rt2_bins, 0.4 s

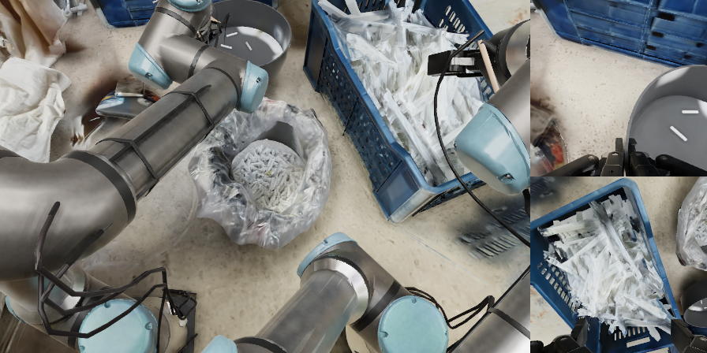R 372 -301 412, 46 1 -89, 1 100 2, 88. L 606 159 140, 29 14 -95, 40 -92 -1, 6. Camera 14 -4 978, 32 0 -95, -1 -100 -1

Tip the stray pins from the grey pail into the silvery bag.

0 128 128 128 128 128 128 0 128 129 127 127 128 128 255
